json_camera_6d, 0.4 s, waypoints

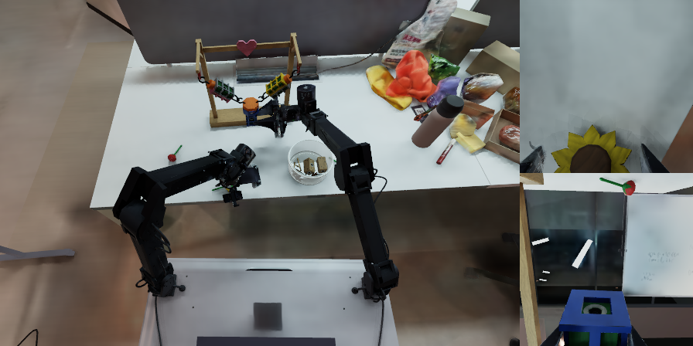R -12 -191 939, -99 12 4, 8 86 -50, 38. L -108 41 935, -12 24 96, 25 95 -20, 60. Camera 865, -1 -48 -87
{"right": {"position": [-0.012, -0.191, 0.939], "rotation": [0.101, 0.495, 0.863, 0.084, 0.860, -0.503], "gripper": 0.038}, "left": {"position": [-0.108, 0.041, 0.935], "rotation": [0.961, -0.215, 0.172, 0.248, 0.948, -0.200], "gripper": 0.060}}

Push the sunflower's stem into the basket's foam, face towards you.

{"right": {"position": [-0.012, -0.191, 0.939], "rotation": [0.099, 0.493, 0.864, 0.087, 0.861, -0.501], "gripper": 0.000}, "left": {"position": [-0.108, 0.041, 0.935], "rotation": [0.961, -0.215, 0.172, 0.248, 0.948, -0.200], "gripper": 0.054}}
